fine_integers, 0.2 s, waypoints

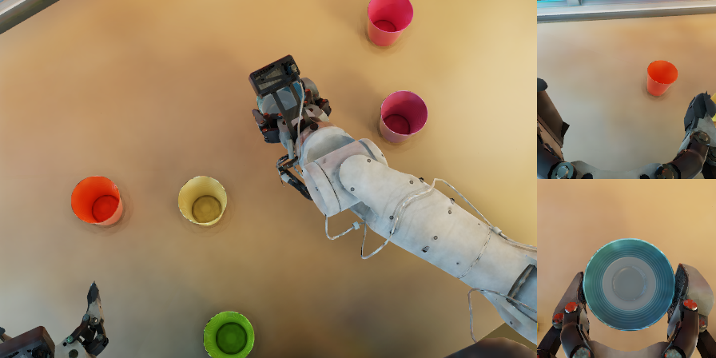R 556 -204 104, 76 -9 -64, -11 -99 1, 86. L 458 243 231, 95 -14 -26, -14 -99 2, 120. Camera 242 32 1184, 20 -13 -97, -56 -83 0
55638,-20376,10355,27965,-1457,13096,8565,45816,24283,23079,24138,-1599,18436,12020

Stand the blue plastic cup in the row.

57923,-21502,8887,27725,-2154,12987,4478,45816,24283,23080,24138,-1599,18436,12020
